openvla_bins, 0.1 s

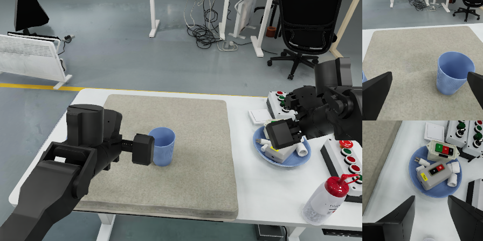R 297 26 603, 6 19 98, 96 -28 -1, 37. L -140 38 583, 17 -23 96, 98 14 -14, 86. Camera 605, 2 -74 -67

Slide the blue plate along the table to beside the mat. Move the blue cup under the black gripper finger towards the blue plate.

126 135 147 119 126 115 66 132 135 139 134 130 129 255
